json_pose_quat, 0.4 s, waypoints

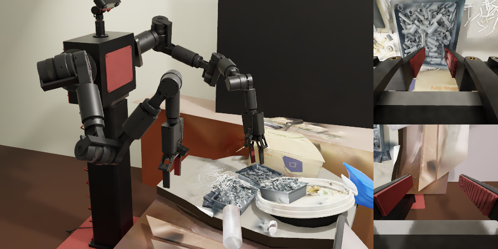R 433 -435 217, -2 1 -100, -1 -100 -1, 86. L 622 112 89, 18 -9 -98, -87 45 -20, 40. Camera 937 -1676 912, -32 88 -34, 94 34 0
{"right": {"position": [0.433, -0.435, 0.217], "rotation": [0.004, -1.000, 0.007, 0.011], "gripper": 0.086}, "left": {"position": [0.622, 0.112, 0.089], "rotation": [0.054, -0.518, 0.850, -0.085], "gripper": 0.040}}

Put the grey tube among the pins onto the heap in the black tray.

{"left": {"position": [0.583, 0.136, 0.158], "rotation": [0.058, -0.513, 0.852, -0.089], "gripper": 0.070}}
